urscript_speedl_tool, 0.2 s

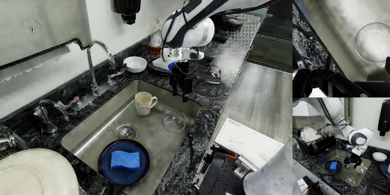R 170 484 564, 9 93 -36, -30 37 88, 87. Camera 693, 3 65 76, 100 -5 0

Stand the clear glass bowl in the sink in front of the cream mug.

speedl(in_tool([0.002, 0.002, 0.004, -0.01, 0.02, 0.01]), a=5)
rq_move(1)
